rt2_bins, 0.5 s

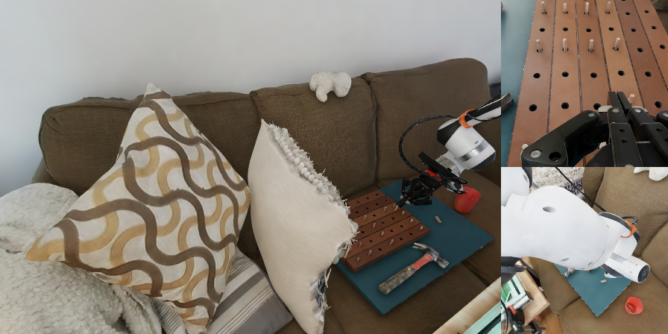R 486 -142 121, 3 81 -58, 100 -1 3, 4. Camera 1 733 880, 70 -37 -60, -43 -90 5

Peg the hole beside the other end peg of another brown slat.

0 128 128 127 128 129 127 254
